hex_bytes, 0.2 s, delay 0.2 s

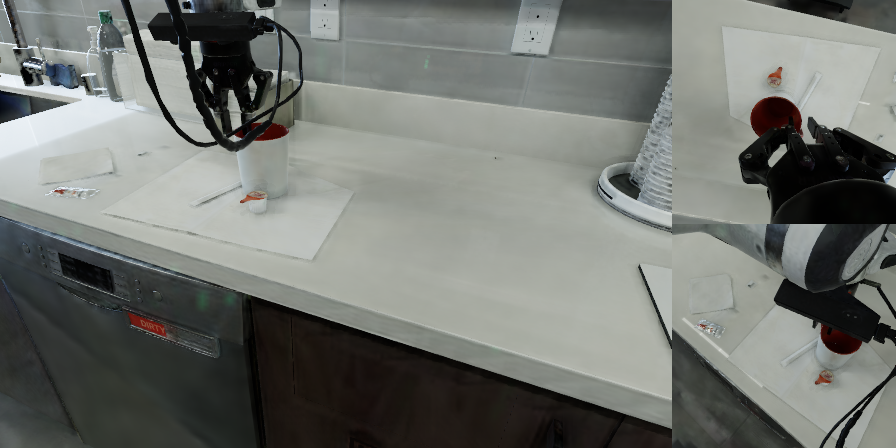R -159 237 692, 5 100 -3, -98 5 21, 31. Camera 352, 1 52 85, 100 -2 0

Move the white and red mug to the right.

8008008007FD802808FFF
